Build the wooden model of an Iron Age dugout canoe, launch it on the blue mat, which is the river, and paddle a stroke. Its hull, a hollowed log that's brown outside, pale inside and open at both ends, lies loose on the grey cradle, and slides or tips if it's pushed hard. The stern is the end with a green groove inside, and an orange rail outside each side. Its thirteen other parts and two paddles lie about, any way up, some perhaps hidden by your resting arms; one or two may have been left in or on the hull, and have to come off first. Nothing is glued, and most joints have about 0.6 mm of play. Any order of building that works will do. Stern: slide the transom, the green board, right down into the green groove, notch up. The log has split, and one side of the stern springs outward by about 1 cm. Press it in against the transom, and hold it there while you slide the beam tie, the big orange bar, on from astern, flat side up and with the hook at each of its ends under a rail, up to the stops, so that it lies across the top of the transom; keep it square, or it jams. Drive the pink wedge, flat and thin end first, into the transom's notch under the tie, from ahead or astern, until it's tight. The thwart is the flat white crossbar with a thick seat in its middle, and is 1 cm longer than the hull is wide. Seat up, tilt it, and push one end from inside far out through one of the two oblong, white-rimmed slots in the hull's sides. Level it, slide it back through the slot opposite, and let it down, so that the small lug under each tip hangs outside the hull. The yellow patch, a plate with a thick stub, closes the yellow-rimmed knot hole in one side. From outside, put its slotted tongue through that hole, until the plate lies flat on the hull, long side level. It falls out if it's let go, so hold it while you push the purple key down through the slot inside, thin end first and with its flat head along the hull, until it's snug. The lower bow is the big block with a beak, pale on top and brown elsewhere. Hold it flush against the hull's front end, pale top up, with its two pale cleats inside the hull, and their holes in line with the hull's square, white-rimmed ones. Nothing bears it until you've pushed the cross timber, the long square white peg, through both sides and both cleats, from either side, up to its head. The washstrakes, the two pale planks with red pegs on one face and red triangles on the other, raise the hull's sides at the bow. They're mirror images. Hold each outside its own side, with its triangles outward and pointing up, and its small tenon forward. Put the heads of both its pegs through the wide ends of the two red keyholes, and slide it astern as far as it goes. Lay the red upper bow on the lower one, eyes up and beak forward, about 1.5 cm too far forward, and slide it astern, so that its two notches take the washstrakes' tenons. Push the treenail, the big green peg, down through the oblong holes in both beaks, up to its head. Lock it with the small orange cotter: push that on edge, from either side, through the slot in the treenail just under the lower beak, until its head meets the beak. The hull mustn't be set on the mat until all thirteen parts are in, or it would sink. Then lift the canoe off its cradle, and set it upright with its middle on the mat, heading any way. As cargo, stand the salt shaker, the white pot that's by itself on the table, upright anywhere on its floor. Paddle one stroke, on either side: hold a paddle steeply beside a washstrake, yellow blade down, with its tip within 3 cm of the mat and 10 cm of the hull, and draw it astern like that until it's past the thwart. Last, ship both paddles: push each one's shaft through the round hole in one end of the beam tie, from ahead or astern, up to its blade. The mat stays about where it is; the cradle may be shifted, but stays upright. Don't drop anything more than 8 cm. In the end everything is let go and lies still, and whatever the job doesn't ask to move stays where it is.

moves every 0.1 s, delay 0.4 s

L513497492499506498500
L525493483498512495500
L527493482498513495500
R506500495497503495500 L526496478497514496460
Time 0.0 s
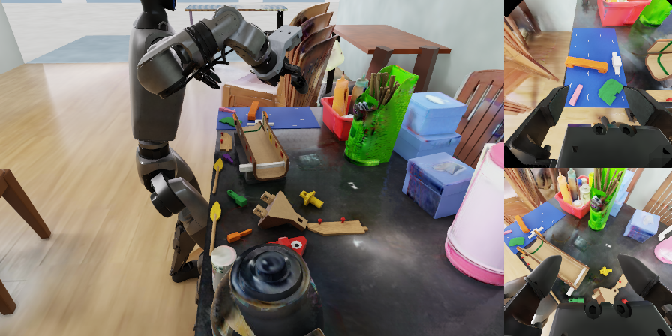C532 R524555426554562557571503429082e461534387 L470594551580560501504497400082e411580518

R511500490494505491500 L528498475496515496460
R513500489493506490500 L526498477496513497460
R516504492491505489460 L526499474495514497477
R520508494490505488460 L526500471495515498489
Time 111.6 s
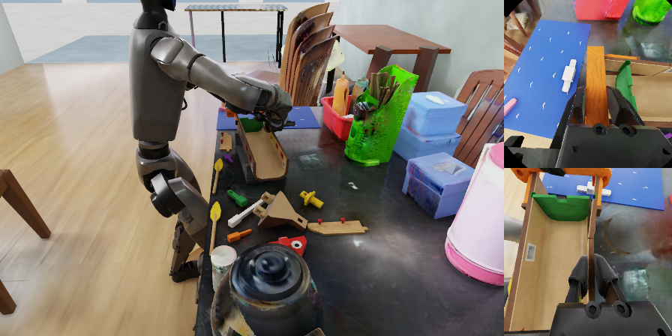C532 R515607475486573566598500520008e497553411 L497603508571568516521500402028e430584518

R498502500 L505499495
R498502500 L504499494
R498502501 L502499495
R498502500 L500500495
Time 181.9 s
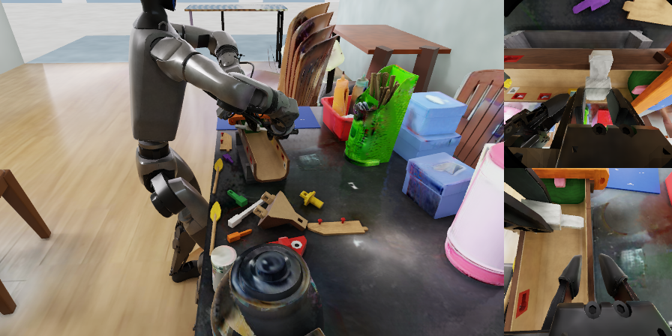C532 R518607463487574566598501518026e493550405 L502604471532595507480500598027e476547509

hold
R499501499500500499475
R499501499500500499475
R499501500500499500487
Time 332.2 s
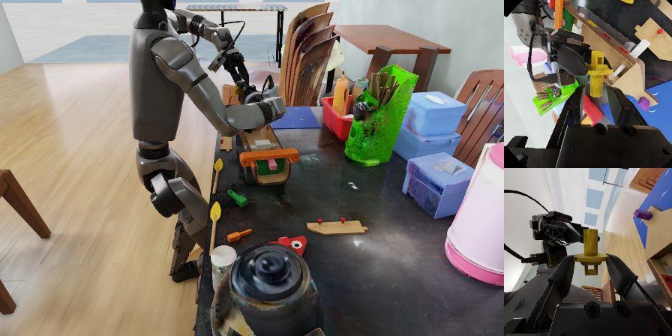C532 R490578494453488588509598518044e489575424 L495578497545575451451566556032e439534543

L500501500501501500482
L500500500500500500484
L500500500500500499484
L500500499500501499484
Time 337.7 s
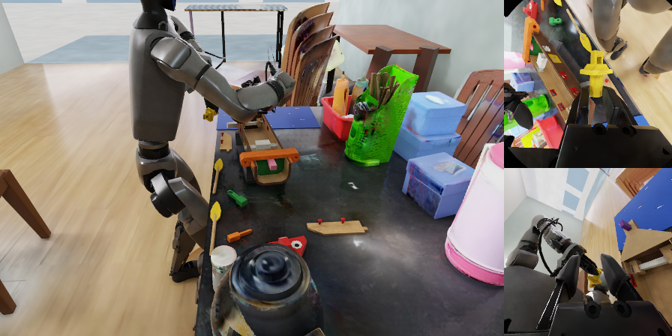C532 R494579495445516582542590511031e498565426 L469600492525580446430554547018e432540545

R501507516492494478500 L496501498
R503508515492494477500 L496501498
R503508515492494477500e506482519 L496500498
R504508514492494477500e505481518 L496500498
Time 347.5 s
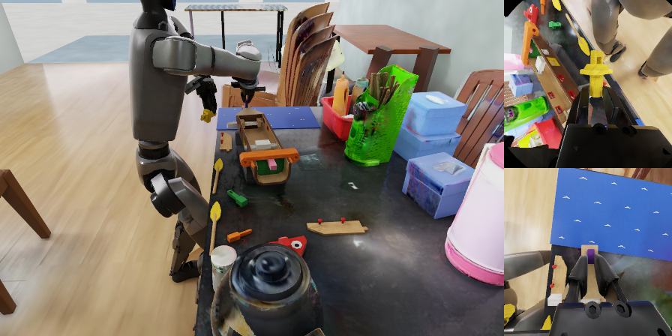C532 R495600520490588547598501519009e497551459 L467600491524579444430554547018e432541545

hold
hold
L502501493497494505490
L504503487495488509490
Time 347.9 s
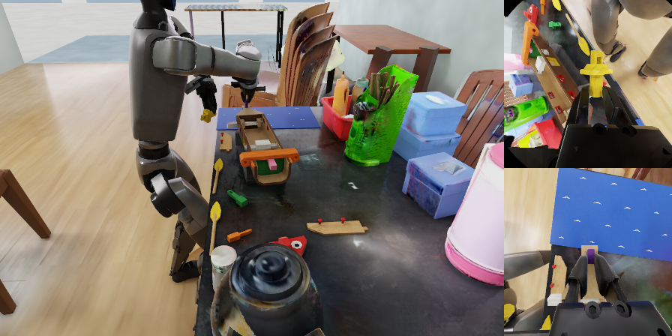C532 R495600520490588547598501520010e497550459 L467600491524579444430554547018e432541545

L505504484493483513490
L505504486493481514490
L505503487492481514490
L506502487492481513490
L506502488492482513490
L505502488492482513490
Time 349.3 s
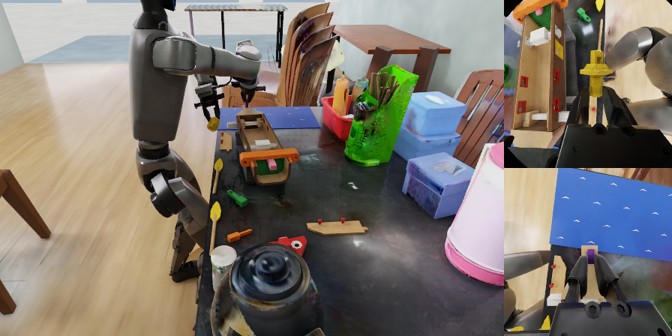C532 R495600520491588547598500520010e497550459 L471603478524575438403521488018e441553541

L505501490492482513490
L505501490492482513490
L506501490492482513490e498519491
L506500489492482513490e498519490
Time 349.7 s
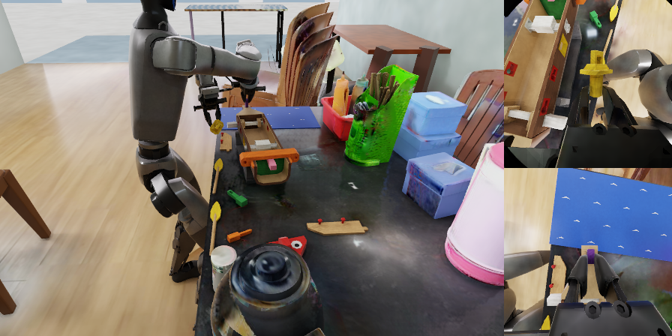C532 R495600520491588547598500520010e497550459 L472604474525573436406504466018e443558539

R500495500 L507500490492482513490
R500490500 L507499490493483513490
R499486500 L505500490492483513490
R498485500 L504500489492483513490
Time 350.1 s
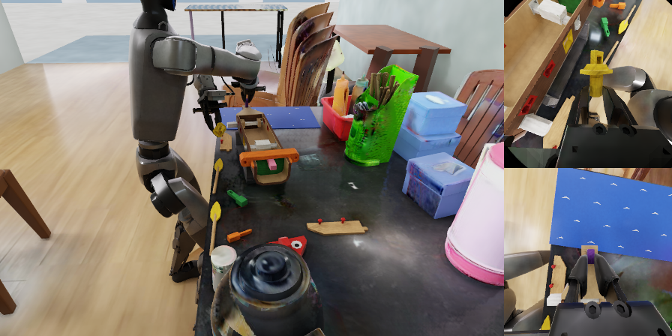C532 R495600520491588547598500520010e497550459 L473606470528571435416484448018e443564537

R498485499 L505500490491482513490
R498485499 L506499488491482513490
R497485499 L506500489491482513490
R497485499 L505499489491482513490
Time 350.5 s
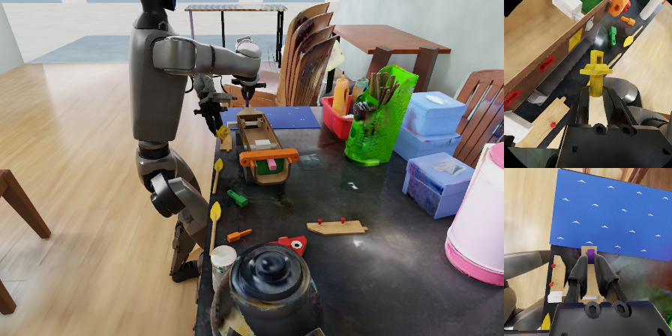C532 R496598520492588547598499519010e497549460 L474606467530570435430470435018e442569534

R495491484501500511492 L505500489491482513490
R496494470502500518492 L505499489491482513490
R496495460504500521492 L505499490492484512490e491516483
R489494460505497521492 L505499491493485511490e490515483
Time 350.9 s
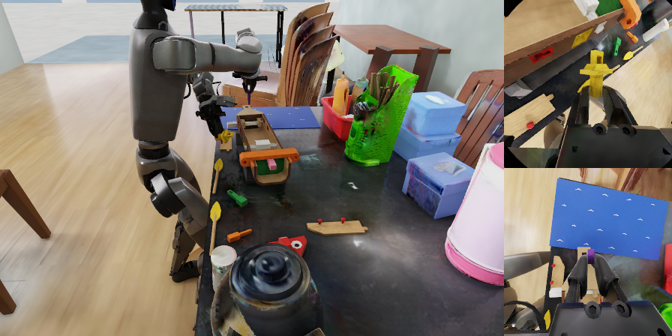C532 R497591521494587548598496519010e498546459 L475607463533569436454452425018e440574530

R487494467506496517492 L505498492494488508490
R488494467506496513492 L504498493495490507490
R488494466506496511492 L503499492494489507490
R490494460505497510492 L502499491493489508490
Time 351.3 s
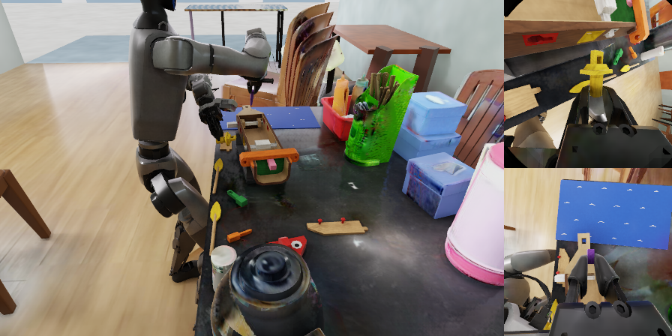C532 R500589510484584551598510515010e502546448 L477608460536569437479440423018e437579525

R488495475504497508492 L502498493495493506490
R489496474503497505492 L502498493495493506490
R490496470502497503492 L502498492495492507490e491509483
R493497458501498501492 L502498490494489508490e488510479
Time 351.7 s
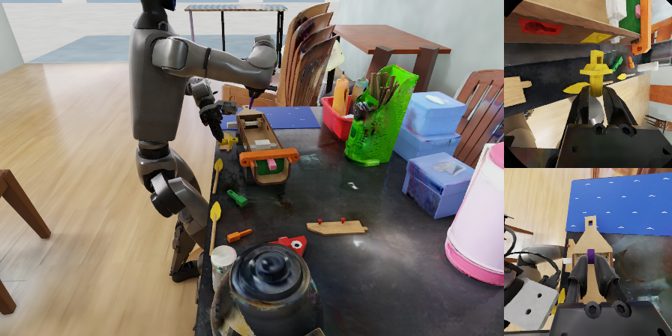C532 R501588497474578556596521516010e504548433 L478609458538569438496435424018e434582521

R491497473501497501492 L502498493496493505490
R491499473499497499492 L502499497498497501490
R492500470497497497492 L500498497
R495502462496499495492 L499497496
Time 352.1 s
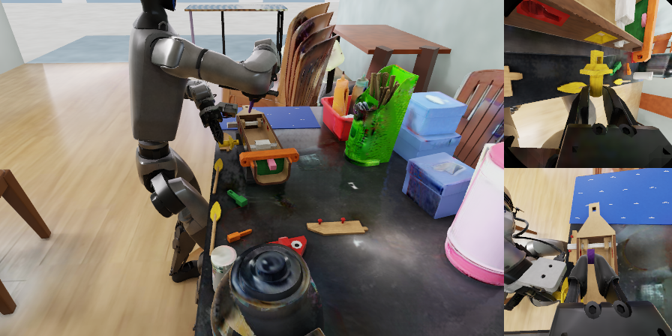C532 R501587486472577558596522517010e502547421 L478609456539569439510431428018e432584517

R493502473497498497492 L499496496
R493503478496498497492 L499496496e496503492
R494505481495498498492 L499496496e496503491
R495506480495499498492 L499497496
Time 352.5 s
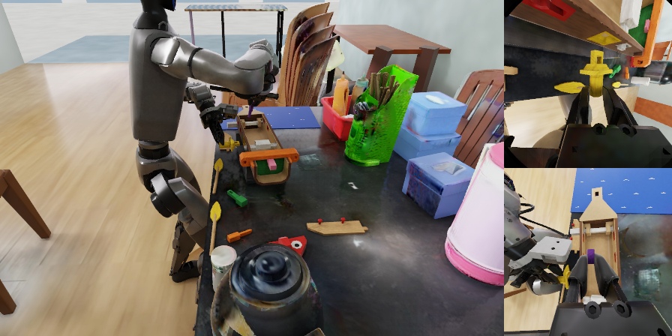C532 R500586475476579557597517517010e498543411 L479610456539570440516431430018e431585514

R494506484496499499492 L500498497
R494506486496499500492 L499497496
R494506488496500501492 L499497495
R495506488496500501492 L499496495
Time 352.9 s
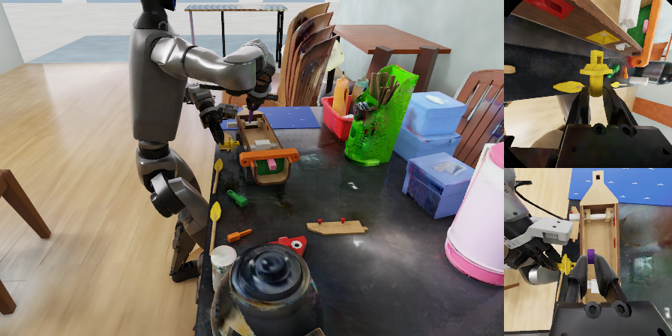C532 R500586468481583553598510518010e494540405 L479609455540569439516430431018e429586513

R495506487496500501492 L498497496
R495506487496500501492 L498497496e496503492
R495506489497500502492 L499496495e496503491
R494505492497500503492 L499496495
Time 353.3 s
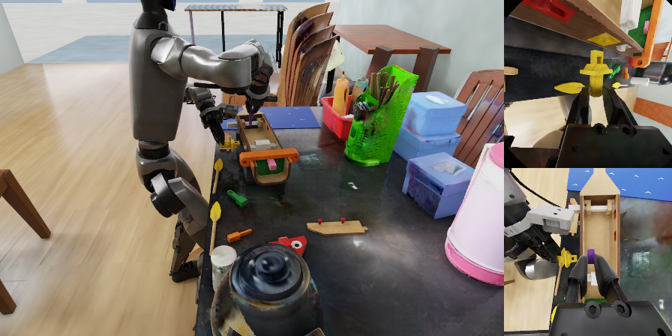C532 R500587464484585551598507519010e492538403 L479610456540569440516430430018e429586512

R494505495498501504492 L499497497
R494505495498501504492 L498497496
R494505495498501504492 L498497496
R493505495498501505492 L498497495
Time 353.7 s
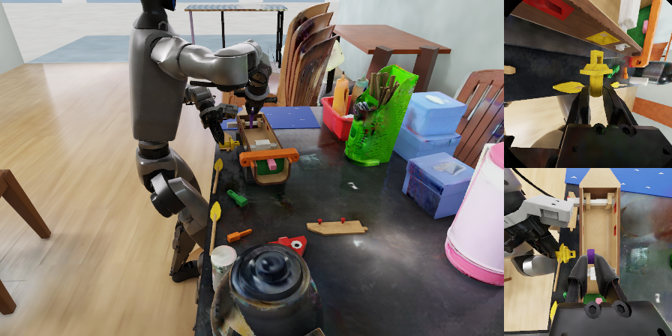C532 R500588462487586549598504519010e491537401 L479609455540569439516430431018e428586511

R493504495498501505492 L498497495
R493504495498501505492 L498497495
R494504495498501504492 L498497495
R494505495498501504492 L498497495
R494504495498501504492 L498497495
R494504495498501504492 L498497495
R494504495498501505492 L498497495
R494505496498501505492 L498497495
R494505496498501505492 L498497496
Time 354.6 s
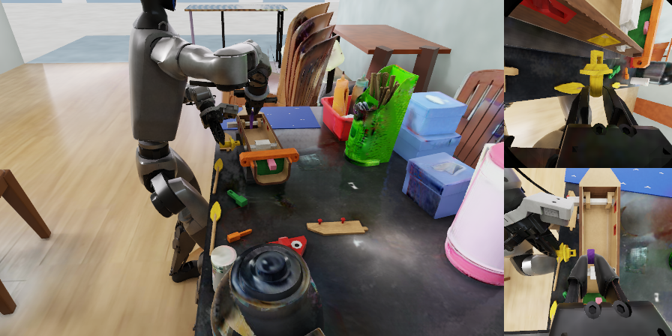C532 R500588461487586549598504519010e490537401 L479610456540569440516430430018e428587511

R494505496498500504492 L498497496
R494504496498500504492 L499498498
R494504496498501504492 L499498498
R493504496498501505492 L500499498
R493504496498501505492 L500499499
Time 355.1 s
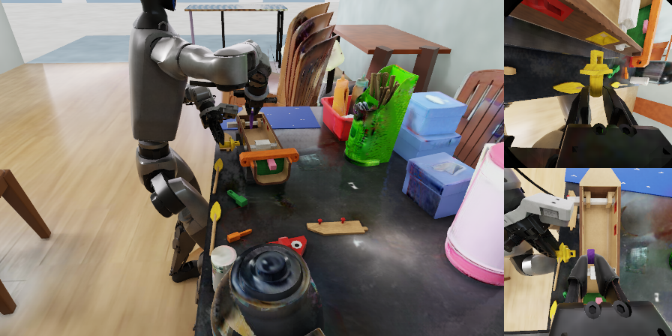C532 R500588461487587548598504519010e490537401 L479609455540569439515430430018e428587511

R494504496499500505492
R493504496499500505492
R493504496499500504492
R494505495498501504492
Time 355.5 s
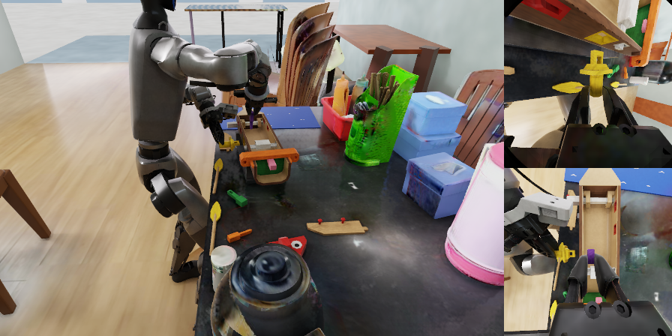C532 R500588461488587548598504519010e490537401 L479609455540569439515430431018e428587510

R494505495498501504492
R494505496498501505492
R494505496498501505492
R494505496498501505492 L502499500
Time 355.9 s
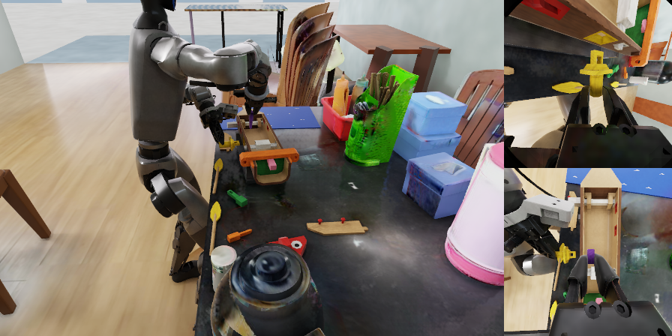C532 R500588461487586549598504520010e490537401 L479609455540569439515430431018e428587510

R493505496498501505492 L504498500499501501490
R493505496498501505492 L505498500499502501490
R493504496498501505492 L506498500
R494504496498500504492 L504499500
R494504496498500504492 L503500501
R494504496498500504492
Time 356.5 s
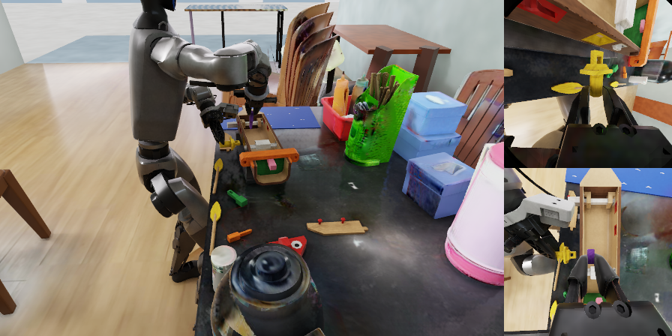C532 R500588461487587548598504519010e490537401 L480609455539568438514429431018e429587511

R493505496499501505492
R493505496499501505492 L503500501
R493505496499501505492 L504500501
R494504496498500504492 L505500501e501502492
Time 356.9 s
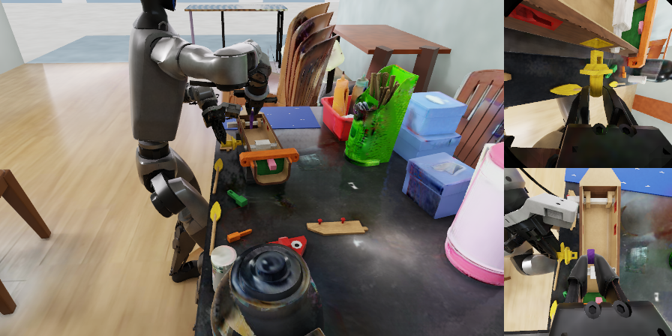C532 R500588461487587548598504519010e490537401 L480608455538568437514429431018e431586511

R494504496498501504492 L504499501e500503490
R494505495498501504492 L505500502
R493505496498501505492 L505503504
R494504496498500505492 L505502502
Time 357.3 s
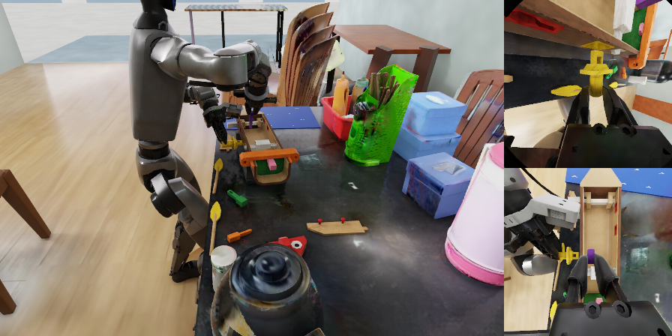C532 R500588461487586549598504520010e490537401 L481608455538568437514429431018e431586511

R494504496498501505492 L505501502
R493505496498501505492 L505500501
R494505496498501504492 L505500501e501502491
R494505496498500504492 L506499501e503502490
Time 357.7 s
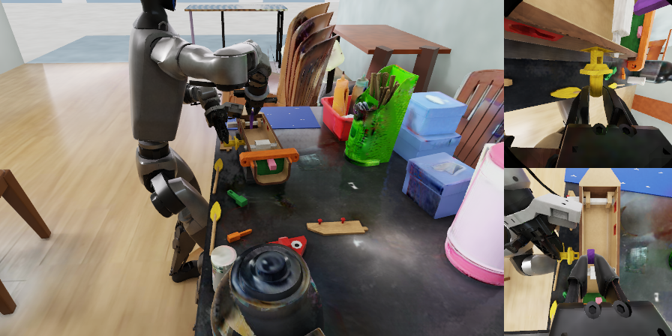C532 R500588461487587548598504519010e490537401 L483608455538568437514429431018e432587509

R493505496498500505492 L508500503
R493504496498500505492 L506502504
R493504496498501505492 L507501502
R494504496498501504492 L507500501
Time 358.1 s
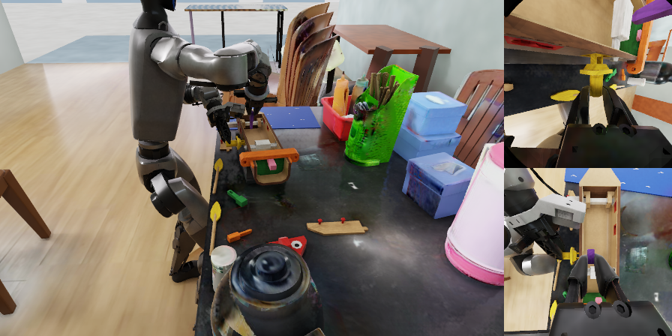C532 R500588461487587548598504519010e490537401 L484608455538568437514428432018e433587508

R493505496499501504492 L509500502e506501492
R494504496499500504492 L506500501e503501490
R494504496499500505492 L504500502
R494504496498501505492 L502501502
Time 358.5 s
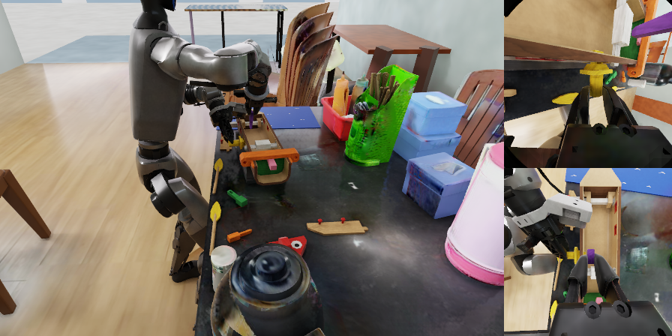C532 R500588461487587548598504519010e490537401 L486608456538568438514429431018e434587506

R494504496498501504492 L501500501
R494505496498501504492
R494504496498500504492
R494504496498501504492
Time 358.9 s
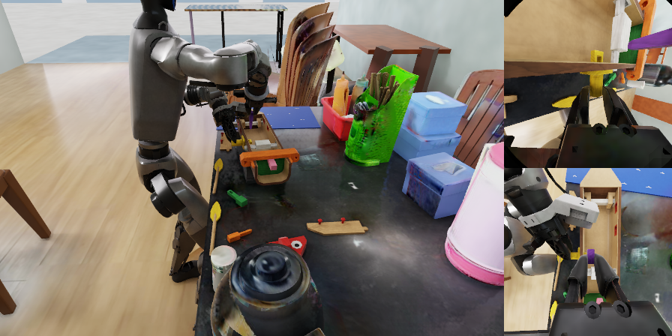C532 R500588461487586548598504520010e490537401 L488608456538568437513429431018e435587504

R493504496498501505492
R493505496498501505492
R493504497499500505492
R493504497499500505492
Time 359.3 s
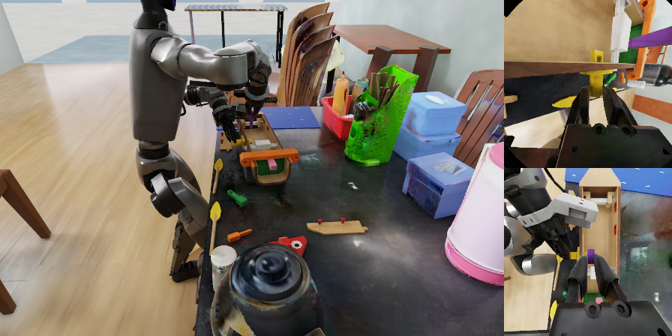C532 R500588461487587548598504519010e490537401 L488608456538568437513429431018e435587504

R493504497499500504492
R493505496498501505492
R493505496498501505492
R494505495498501505492
